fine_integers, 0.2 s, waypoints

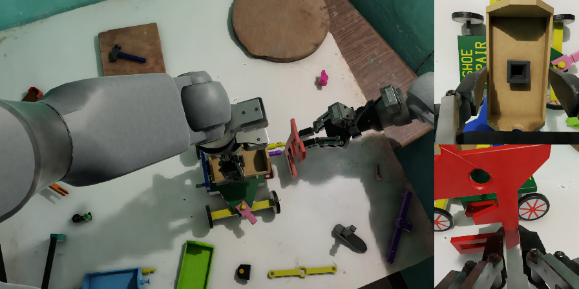R 501 -14 64, -20 84 -50, 97 24 0, 17. L 427 113 135, 6 -25 -97, -97 -24 0, 64. Camera 183 140 922, 33 2 -94, 6 -100 0
50108,-1369,6425,-13579,-17310,-7834,1653,42688,11292,13457,23356,-18300,3020,6379

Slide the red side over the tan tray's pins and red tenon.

50106,-1360,6444,-13579,-17301,-7841,0,42721,11499,13394,23394,-18295,2971,2260
